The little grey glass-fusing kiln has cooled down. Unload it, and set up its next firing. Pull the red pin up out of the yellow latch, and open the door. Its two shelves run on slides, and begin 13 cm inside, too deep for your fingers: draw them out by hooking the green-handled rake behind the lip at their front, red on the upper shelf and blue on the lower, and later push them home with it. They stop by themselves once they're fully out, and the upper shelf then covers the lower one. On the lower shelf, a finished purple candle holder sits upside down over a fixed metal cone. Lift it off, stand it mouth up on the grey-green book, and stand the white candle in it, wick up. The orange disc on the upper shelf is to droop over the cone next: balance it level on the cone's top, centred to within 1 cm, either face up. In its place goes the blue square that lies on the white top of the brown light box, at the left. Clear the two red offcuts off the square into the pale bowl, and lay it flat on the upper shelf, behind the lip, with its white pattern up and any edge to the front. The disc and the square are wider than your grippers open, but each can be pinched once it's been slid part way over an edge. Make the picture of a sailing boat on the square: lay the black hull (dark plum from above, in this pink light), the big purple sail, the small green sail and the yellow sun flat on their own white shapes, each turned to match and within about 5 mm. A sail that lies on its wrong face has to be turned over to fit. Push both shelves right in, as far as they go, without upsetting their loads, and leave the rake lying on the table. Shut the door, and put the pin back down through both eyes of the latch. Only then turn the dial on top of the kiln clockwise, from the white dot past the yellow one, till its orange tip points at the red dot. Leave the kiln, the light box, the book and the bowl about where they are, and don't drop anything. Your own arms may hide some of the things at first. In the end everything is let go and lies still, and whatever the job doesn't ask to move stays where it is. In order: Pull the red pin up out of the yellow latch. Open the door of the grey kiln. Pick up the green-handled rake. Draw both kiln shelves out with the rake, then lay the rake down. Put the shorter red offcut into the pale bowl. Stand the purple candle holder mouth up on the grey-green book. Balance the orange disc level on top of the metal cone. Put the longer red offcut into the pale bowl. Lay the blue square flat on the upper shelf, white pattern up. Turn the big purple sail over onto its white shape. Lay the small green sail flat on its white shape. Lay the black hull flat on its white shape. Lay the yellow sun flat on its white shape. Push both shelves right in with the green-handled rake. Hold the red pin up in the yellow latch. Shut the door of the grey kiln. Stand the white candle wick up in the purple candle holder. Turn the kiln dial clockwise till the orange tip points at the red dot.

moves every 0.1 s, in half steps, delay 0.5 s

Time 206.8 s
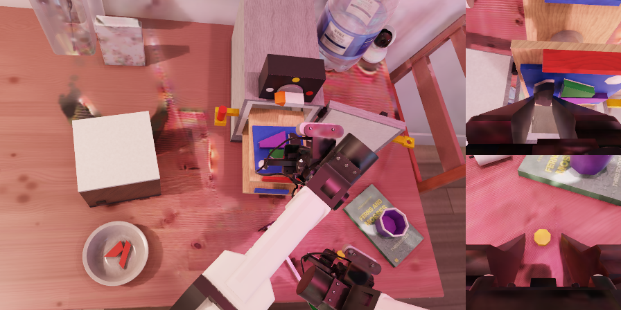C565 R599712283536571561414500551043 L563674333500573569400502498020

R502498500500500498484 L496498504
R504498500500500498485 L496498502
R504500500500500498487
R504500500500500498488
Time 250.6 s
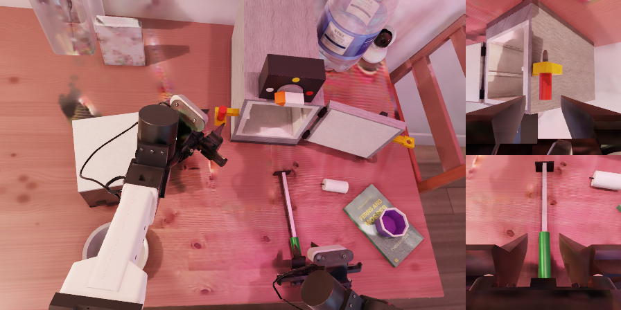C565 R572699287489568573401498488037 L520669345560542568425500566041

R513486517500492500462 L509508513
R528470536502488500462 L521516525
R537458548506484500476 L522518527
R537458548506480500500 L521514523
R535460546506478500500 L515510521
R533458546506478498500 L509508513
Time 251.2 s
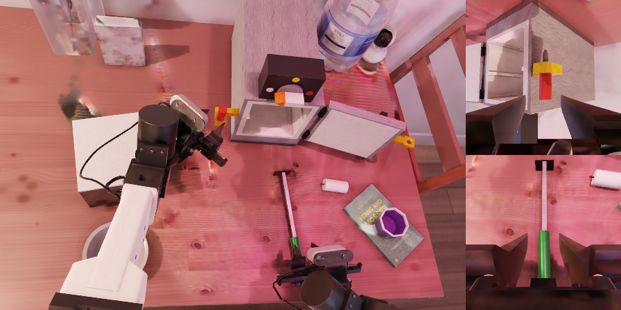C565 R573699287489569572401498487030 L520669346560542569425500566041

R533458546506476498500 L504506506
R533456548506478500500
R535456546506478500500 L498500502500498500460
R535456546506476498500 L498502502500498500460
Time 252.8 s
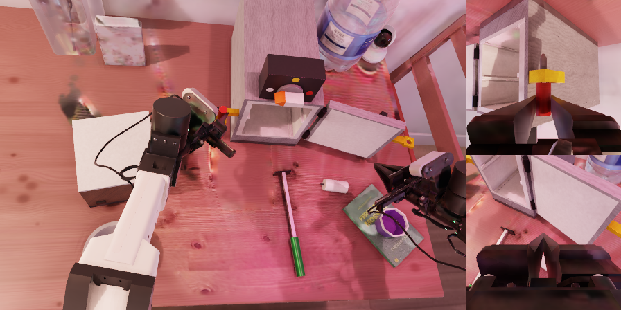C565 R604669323460560569413497452000 L525673351560541568425499566017

R536464540504476502500
R536488542504476502500 L500490500
R538512544506476502500 L500478500
R532520538504480502500 L500472500
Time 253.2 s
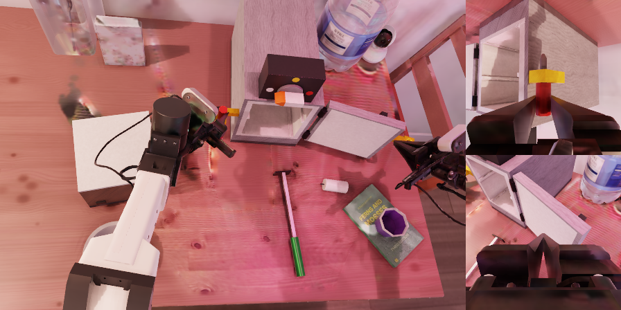C565 R613660334451557566419499441000 L525673351560541568425500566017

R522526529506482502500 L502462500
R513528521506484502500 L502462500
R509526515504490502500 L502468500
R504508506504494502500 L502468500
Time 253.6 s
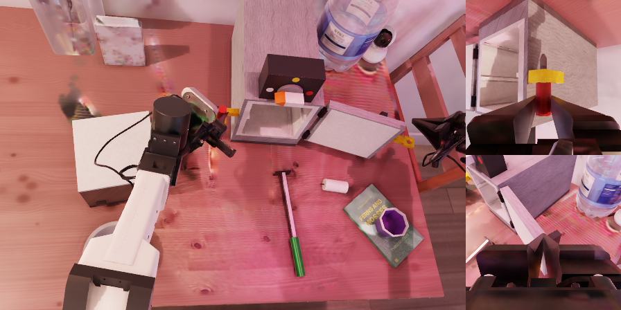C565 R621655343443555561427500432000 L525673351559543568424500566017

R496496502504494502500 L502466500
R496494500504496504500 L502466500
R496498500 L502476500
R496498500 L502480500
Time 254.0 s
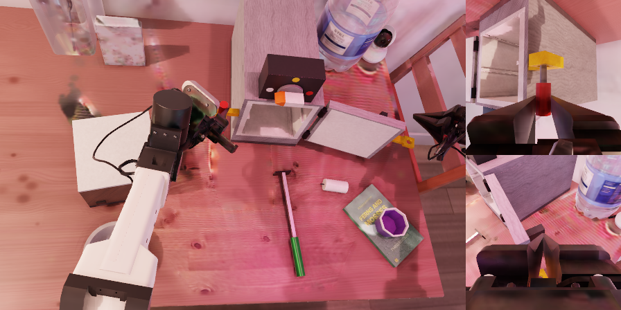C565 R626662349438555557432500426000 L525667351559543568424500565017

R496494500 L502478500
R496494500 L502474502
R496494500 L502474500
R496494500 L502476500
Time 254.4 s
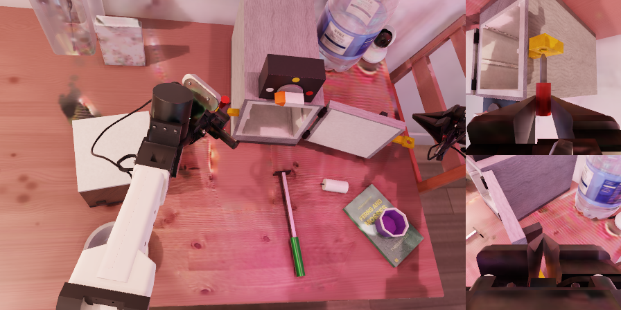C565 R626663350438554557433501426000 L525663351559543568424500565017

R496494498 L502478500
R496494498 L502484500
R496496500 L502490500
R496496500 L502490502
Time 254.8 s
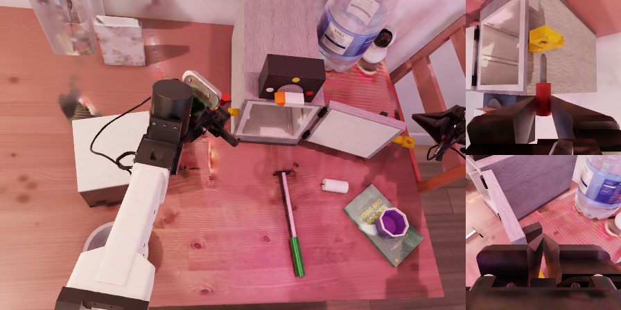C565 R626663350438554557433501426000 L525661351559543568424500565017

R496496500 L502490502
R496494500 L502490502
R496496500 L502490502
L502490502
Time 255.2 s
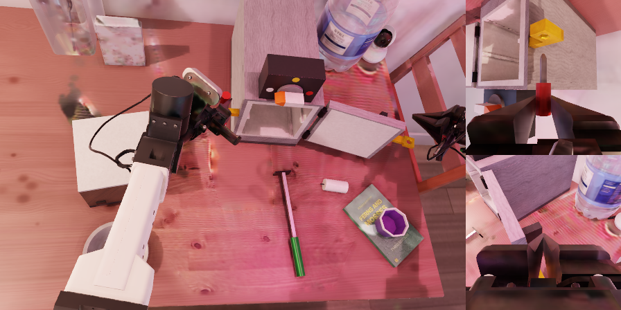C565 R626663350438554557433501426000 L525659351559543568424500565017

L502492500
L502494500
L502496500
L502496500
L502496500
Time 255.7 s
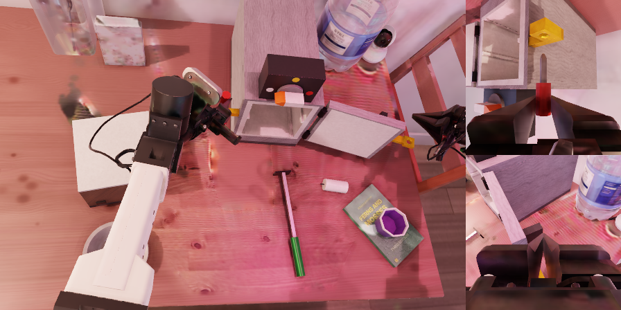C565 R626662350437553557433501425000 L525659351559543568424500565017

L502496498
hold
hold
hold
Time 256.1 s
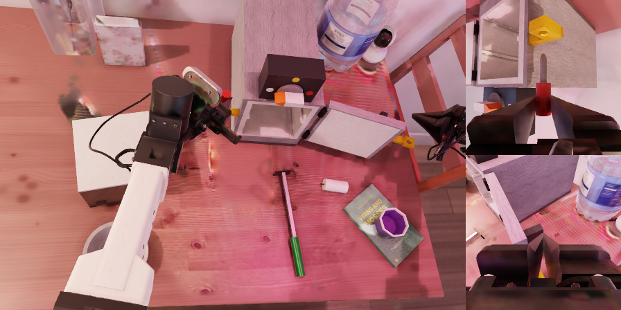C565 R626662350436553556434501425000 L525658352559542569424500565017

hold
hold
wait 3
R483514513
R464528526
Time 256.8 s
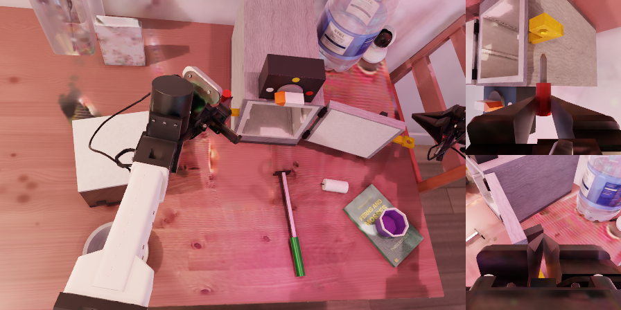C565 R626662350436552556434500425000 L525658351559542569424500566017

R460530506
R463522478
R477506451
R478500435
R481500441
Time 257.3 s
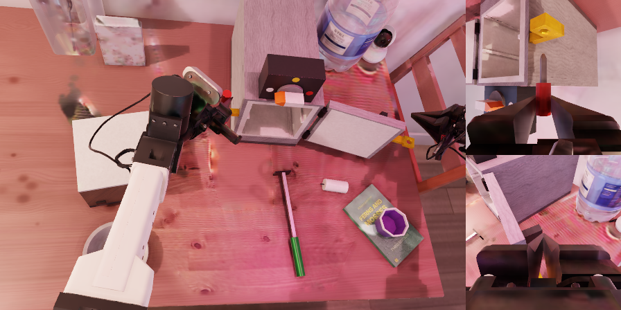C565 R625663351436552557434501425000 L525658351560542568425500566017

R477500443
R469502438
R471502444
R465502448
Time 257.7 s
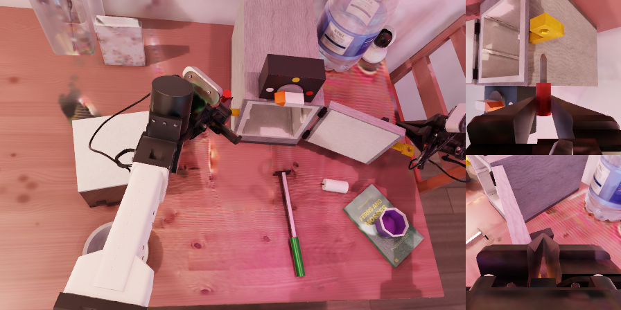C565 R619667345436552557434501425000 L525658351560542568425500566017

R455502445
R459502450
R452500455
R444500459
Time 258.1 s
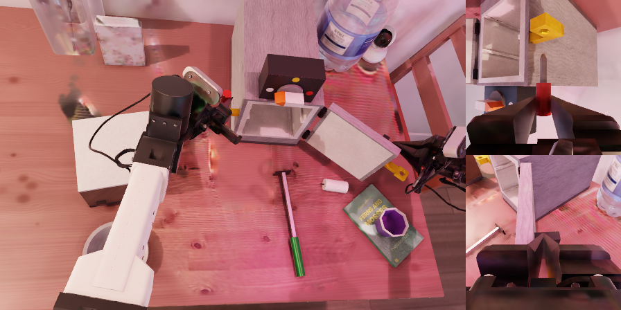C565 R614667334436552557434501425000 L525658351560542568425500566017

R448498465
R441498475
R433498482
R439496488
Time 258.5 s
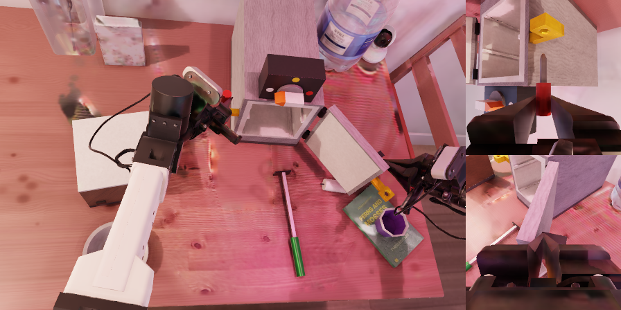C565 R606668324436552556435501424000 L525658351560542568425500566017

R438494498
R431494508500502502500
R435492512
R439490521502504502500
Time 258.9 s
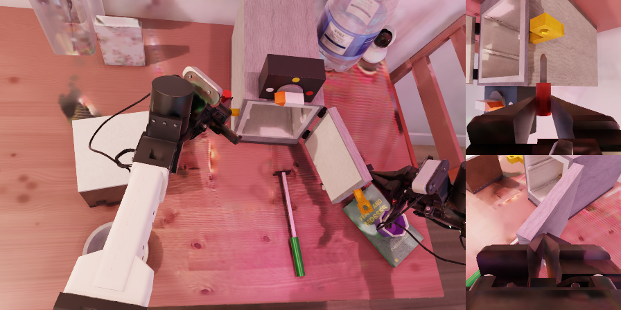C565 R595668318437553556434502425000 L525658351560542568425500566017

R436488530502508502500
R444488531502508502500
R444488535504512502500
R442488541504518502500
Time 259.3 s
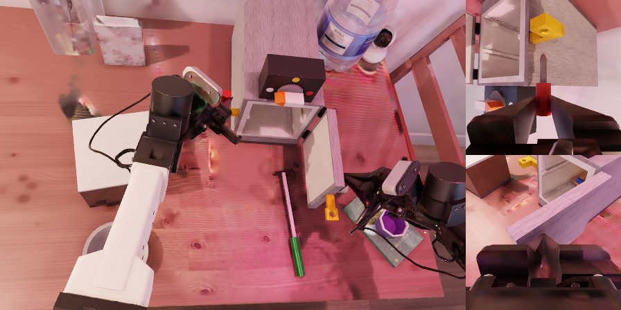C565 R583669317436554555435501424000 L525658351560542568425500566017

R448488541504520502500
R451488547504522504500
R451490553502522504500
R459490552504522502500
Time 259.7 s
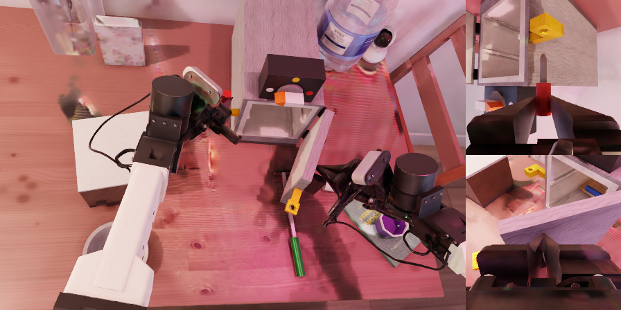C565 R571669321437554556434500425000 L525658351560542568425500566017

R471492552504522502500
R479494555504522502500
R483496553502520500500
R490496543502518500500
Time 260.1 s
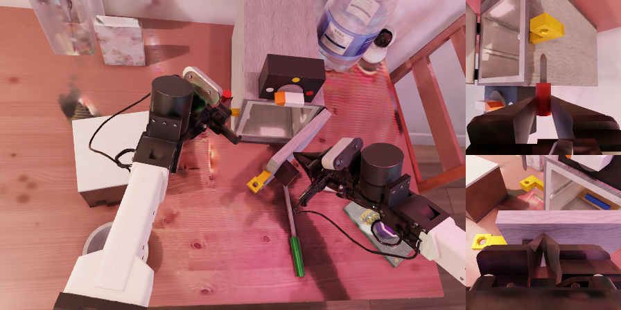C565 R560669328442554561427500431000 L525658351560542568425500566017

R498498536502516500500
R500498530502514500500
R502498528502512498500
R505498524502512498500
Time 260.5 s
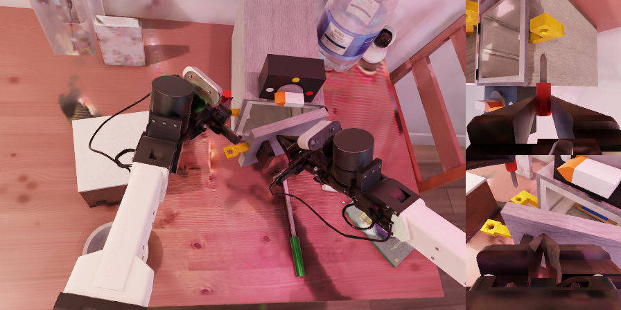C565 R553669337448553566421500438000 L525658351560542568425500566017

R505498518502510498500
R507498518502510498500
R507500520502510498500
R507500522502510500500
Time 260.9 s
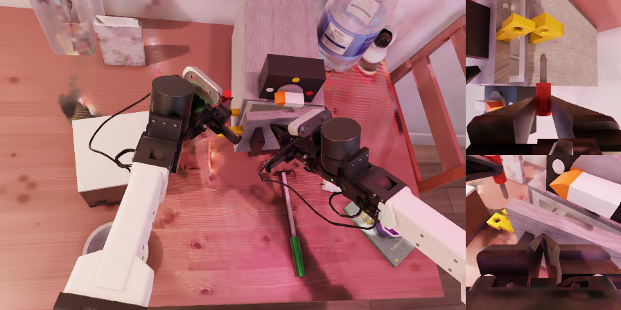C565 R550669342451553569418499443000 L525658351560542568425500566017

R507498518502510500500
R509498513502508498500
R509498511502508498500
R510498509502508498500
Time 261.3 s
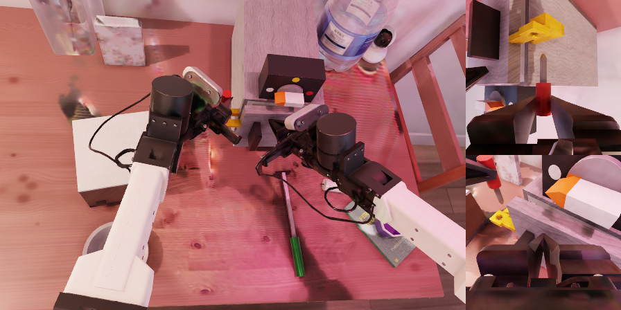C565 R550669345453553570417500444000 L525658351560542568425500566017

R510498509502508498500
R510498509502508498500
R510498509502508498500
R510498509502508498500
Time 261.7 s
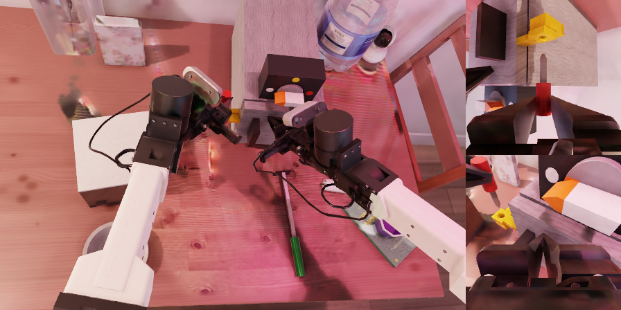C565 R549669346454553571416500445000 L525658351560542568425500566017

R510498509502508498500
R510498507502506500500
R508498506
R508496506
R508496506
R508496506
R508496506
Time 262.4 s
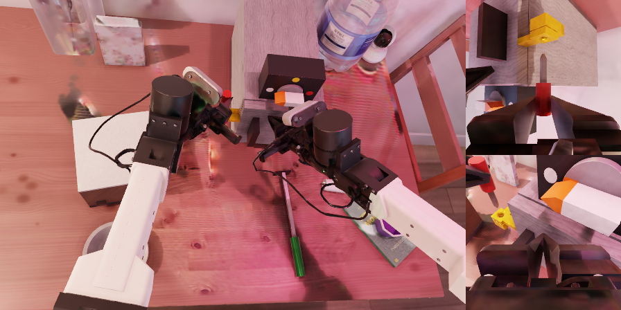C565 R549669347455553571416500446000 L525658351560542568425500566017

R508496506
R508496506
R508496506
R508496506
R521484485500502496540 L500506500
R534474464500502494540 L500512500
R543490452493492484536 L500516500
R541518450486482473517 L500516502500498502490
R537544448476476465505 L500518502
R533548446474472464500 L498522502
R531544446476472465500 L500524502
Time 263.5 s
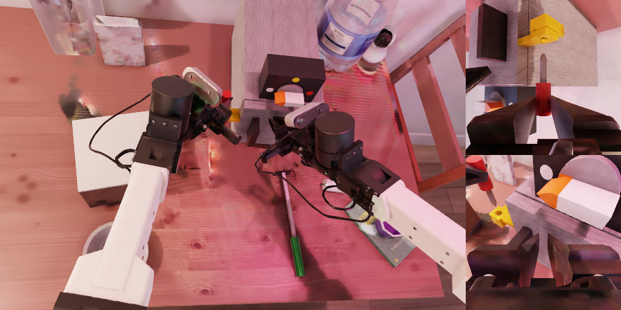C565 R552668345457553573414501449020 L525658351560542568425500566017

R533542446476472465500 L500524504
R533540446476472467500 L500528504
R535540448476472467500 L500534502
R533540454476474467500 L500540502
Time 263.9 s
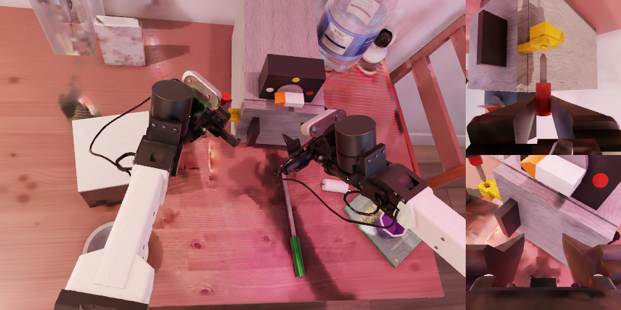C565 R563669339464565567417511445046 L525660351559542569425500566017

R530542458476474467500 L500542502
R528544462476474467500 L500530502
R528542466474474466500 L500518502
R526540471474476466500 L500508502498500502520
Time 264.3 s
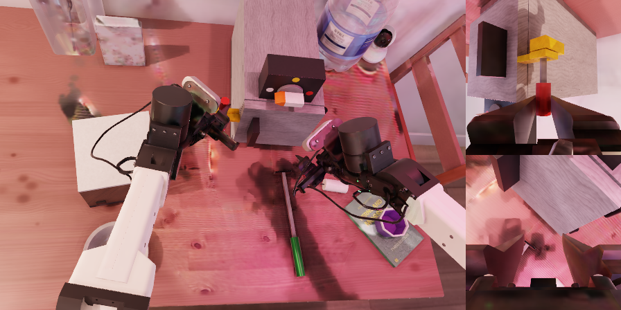C565 R571676332473580553429521433046 L525664351559542569424499566017

R526542473474476466500 L500508502500500502520
R521542475474476466500 L500508500498500500516
R521540479474476466500 L500506500
R519538481474476466500 L500508500
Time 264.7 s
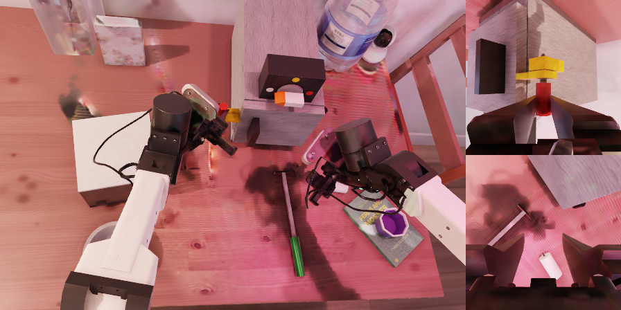C565 R579682327487590541443527422046 L525669351559542569424499565017

R517538481472476466500 L500508500
R517540483472476468500 L487494485
R517540481472478468500 L476482471
R515532481474480472500 L458472458
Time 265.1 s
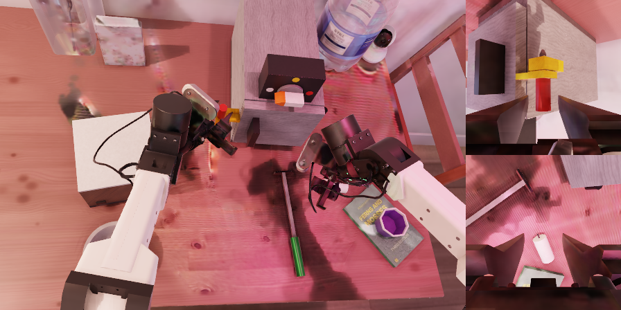C565 R585689326505595529459529413046 L525669351559542569425499566035

R511526481475484477500 L451474453
R505520480481488485500 L458484462
R501516478483490489500 L460486462
R497514480484490491500 L452488455
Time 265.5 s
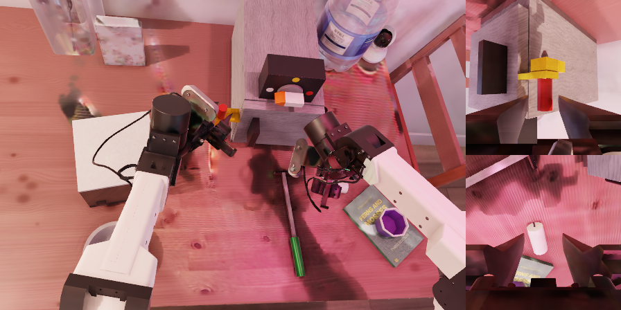C565 R589695328524595520476526406046 L524669350559542569425499566036

R497514480484492493500 L452486455
R495510480486494497500 L456486461
R493506480488496501500 L464490464
R493504480490496501500 L470492468
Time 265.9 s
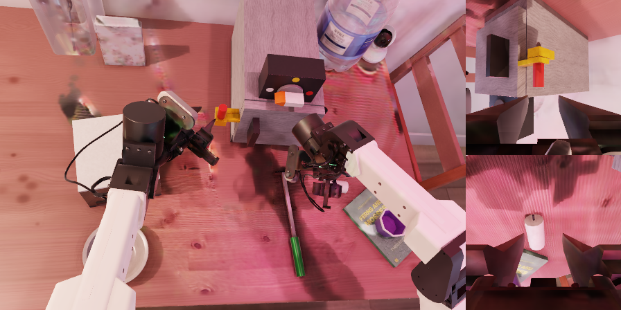C565 R593699328536592515486521403046 L515663342559541569424499565036

R493506480490498501500 L476496473
R491504481490498503500 L481498479
R491504481490498503500 L487498483
R491506479490498503500 L489500485
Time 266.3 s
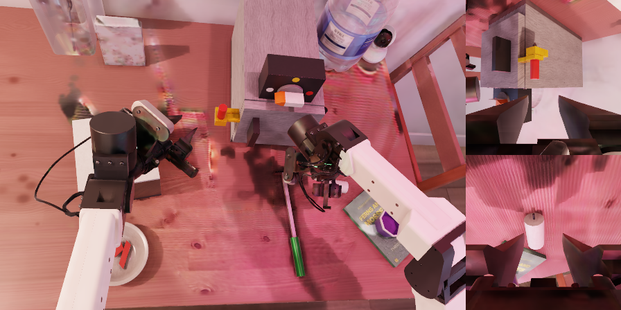C565 R593700328540590514490519402046 L506659335559541569424499565036

R491506477488498503500 L489500485
R491506479490498503500 L489500487
R491506479490498503500 L491500487
R491506479490498503500 L491500487
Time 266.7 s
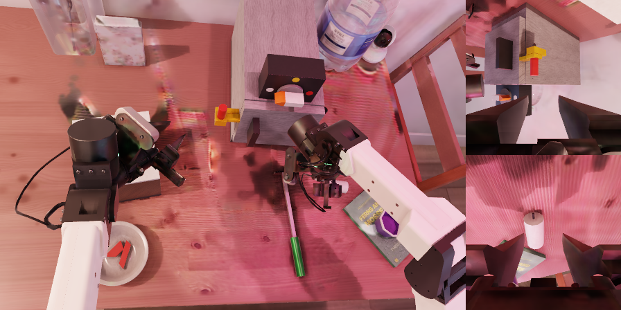C565 R593700328541590514490519402046 L501657331559541569424499565036

R491504481490498503500 L493500490
R491504481490498503500 L496502492
R491504483492498504500 L500504494
R491506485492498502500 L502504496
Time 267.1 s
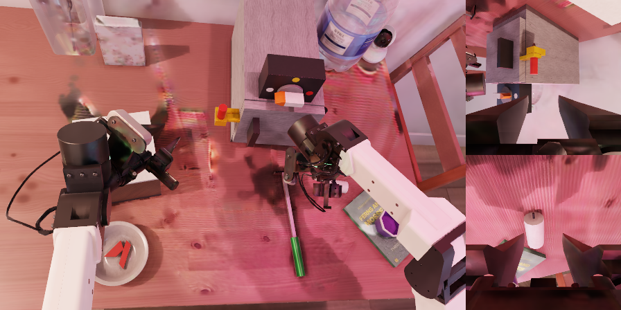C565 R594700328541590513490519402046 L499656329559541569424499565036

R491504485492498502500 L502504498
R493504486492498502500 L502504498
R495506484492498502500 L500504498
R495506486492498504500 L500504498
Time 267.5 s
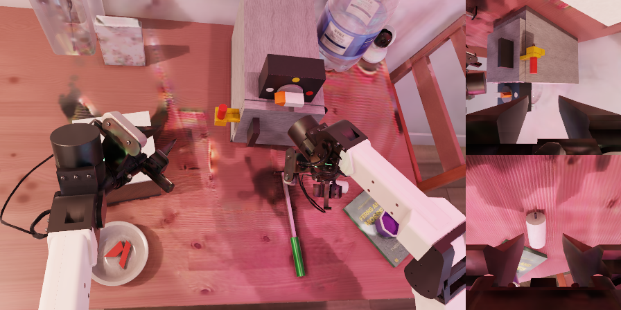C565 R593700328541591513490518402046 L497655328559541569424499566036

R493504488494498504500 L500504498
R493502488494498504500 L502504498
R493502488494498504500 L502504498
R493502488494498504500 L500504498
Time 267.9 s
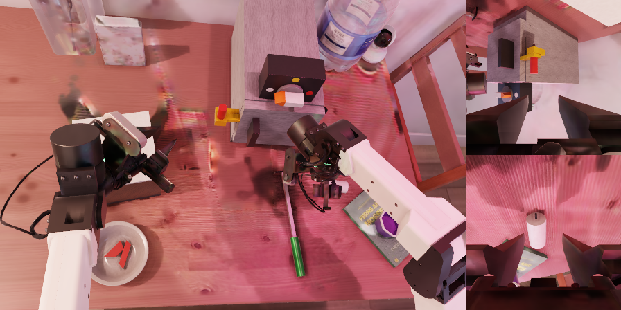C565 R593700328541591512490518402046 L497655328559541569424499566036

R493502488494500504500
R493502488494500504500
R493502488494500502500 L502504498
R493502488494500502500
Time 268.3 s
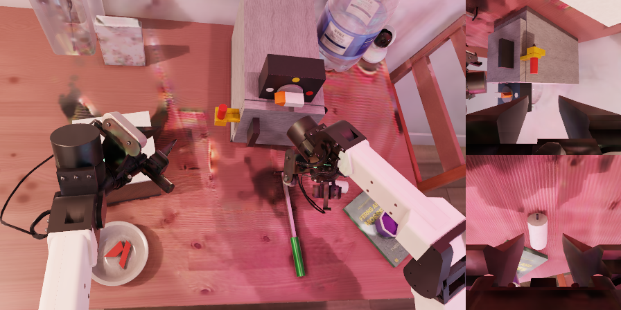C565 R593701327541591512491517402046 L497656327559542569425499566036

R495504486494500502500
R495506486492498502500
R495504488494498502500
R493502488494498502500
R495504488494500502500
R495502488494500502500
R495504488494498502500
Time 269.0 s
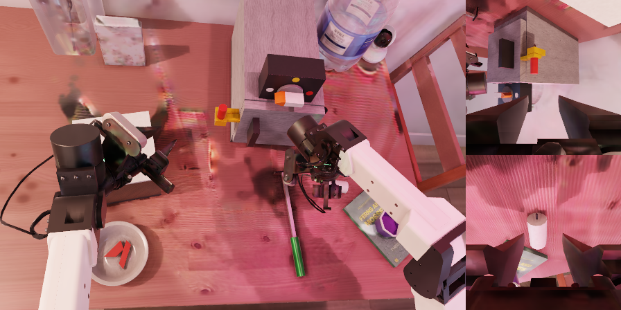C565 R593701327541591512490517402046 L497656327559542569425499566036

R495504486494498502500
R495504488494500502500
R493500490494498504500
R493500488494498504500
R495504486492500502500
R495502488494500502500
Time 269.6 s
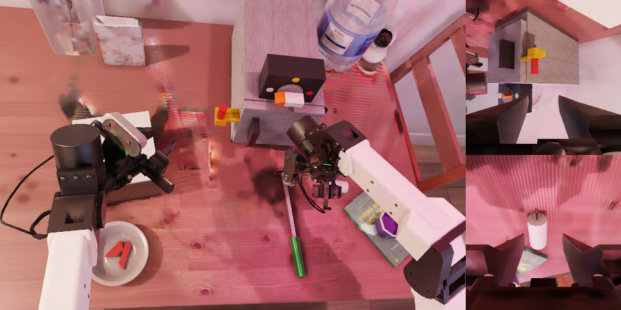C565 R593701327541591512490517402046 L497656327560542569425500566036

R495504486494500502500
R495506486494500502500
R493504488494500504500
R493502490494500504500
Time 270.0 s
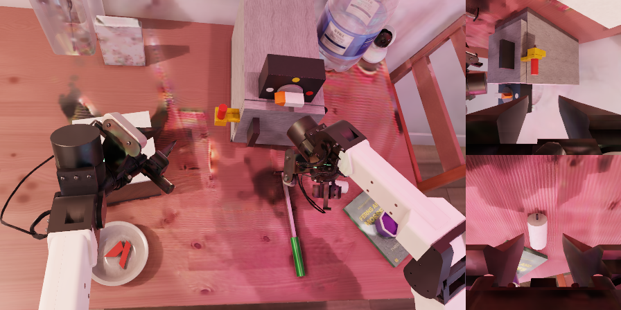C565 R593701327540591512491517402046 L497656327560542569425500566036

R493502490494500504500
R495504488494500502500
R495506486492500502500
R495506486492500502500
